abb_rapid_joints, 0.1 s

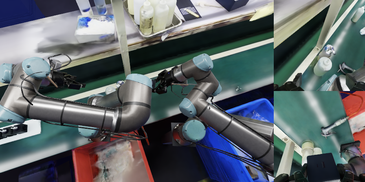R joints -40 -51 -135 -54 114 -22, 235 -71 309, -1 62 -79, -98 15 13, 62. L joints -4 -49 -112 -139 70 -54, 229 342 356, 31 -48 -82, -60 -77 23, 88. Camera -100 2 1018, 39 3 -92, 3 -100 -2
T_ROB_R: MoveAbsJ [-40.5,-50.7,-134.8,-53.8,113.7,-22.4], vmax, fine, tool0;
T_ROB_R: g_MoveTo 62.3;
T_ROB_L: MoveAbsJ [-3.6,-48.5,-112.5,-138.7,69.9,-54.1], vmax, fine, tool0;
T_ROB_L: g_MoveTo 87.6;

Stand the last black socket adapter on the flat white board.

T_ROB_R: MoveAbsJ [-37.7,-48.9,-136.1,-51.3,115.2,-15.8], vmax, fine, tool0;
T_ROB_R: g_MoveTo 22.9;
T_ROB_L: MoveAbsJ [-20.9,-50.8,-110.1,-146.6,66.4,-45.5], vmax, fine, tool0;
